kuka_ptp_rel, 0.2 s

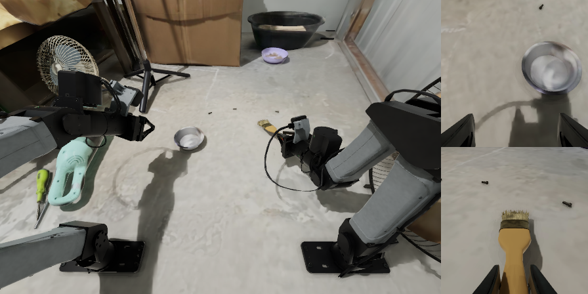R joints 8 102 18 67 -12 -5, 379 -220 63, 90 34 -29, 36 -93 2, 23. L joints -5 63 46 -27 12 11, 319 243 173, 69 -28 -67, -38 -93 -1, 62. Camera -80 -1 545, 64 1 -77, 1 -100 -1

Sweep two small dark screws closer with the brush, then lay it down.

R: PTP_REL {A1 -0.13, A2 -0.15, A3 1.19, A4 -4.86, A5 0.06, A6 -0.70}
R: GRIP(18.5)
L: GRIP(62.3)
